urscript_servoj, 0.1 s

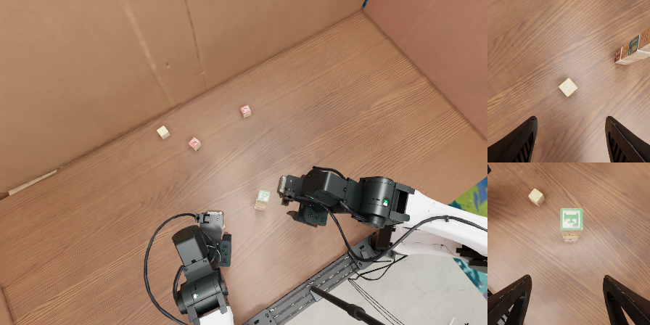R joints 40 74 74 -64 -3 -4, 236 -50 236, 36 34 -87, 69 -72 0, 64. L joints -9 69 58 -53 12 22, 277 170 181, 40 -28 -87, -57 -82 1, 57. Camera 199 127 958, 26 -16 -95, -53 -85 0
servoj([0.6923, 1.2966, 1.2963, -1.1085, -0.0559, -0.0636]) # right
rq_move(89) # right
servoj([-0.1550, 1.1985, 1.0165, -0.9229, 0.2083, 0.3807]) # left
rq_move(107) # left

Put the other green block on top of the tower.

halt
